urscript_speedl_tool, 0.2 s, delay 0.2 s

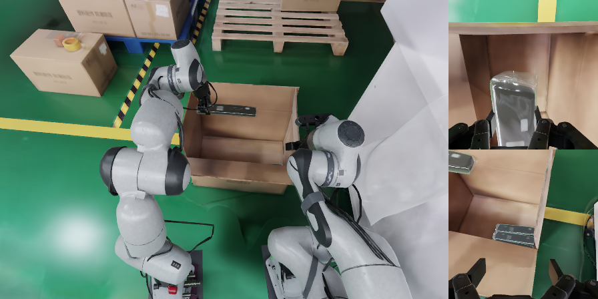R 286 771 535, -5 87 50, 100 1 8, 88. L -87 810 787, 20 98 7, 12 -10 99, 51. Camera 1354, -1 83 56, 100 2 0

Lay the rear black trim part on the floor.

speedl(in_tool([0.000, 0.000, 0.000, 0.00, 0.00, 0.00]), a=5) # right
rq_move(0) # right
speedl(in_tool([0.249, -0.161, -0.068, 0.00, 0.00, 0.00]), a=5) # left
rq_move(220) # left
